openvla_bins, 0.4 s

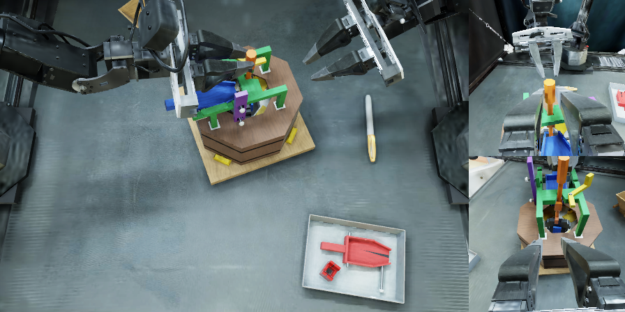R 122 -136 622, -86 42 30, -32 -89 32, 23. L 13 -137 577, 97 -13 19, 18 92 -33, 13. Camera 722, 0 -33 -94

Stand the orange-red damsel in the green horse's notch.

116 110 122 139 133 107 99 128 128 128 129 128 127 0
